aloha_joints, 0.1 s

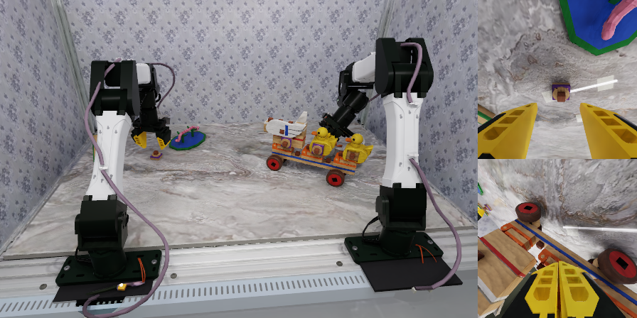R joints -7 120 93 -81 -37 3, 344 -243 91, -17 62 -77, -31 -77 -55, 0. L joints -2 139 126 -77 0 15, 472 291 50, 0 0 -100, -29 -96 0, 60. Camera -441 78 510, 86 -8 -50, -9 -100 0
[-0.038, 2.426, 2.199, -1.344, 0.007, 0.262, 0.64, -0.118, 2.087, 1.624, -1.407, -0.641, 0.054, 0.00]

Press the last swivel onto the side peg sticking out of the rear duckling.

[-0.042, 2.419, 2.202, -1.354, 0.005, 0.257, 0.63, -0.118, 2.087, 1.624, -1.407, -0.641, 0.054, 0.00]
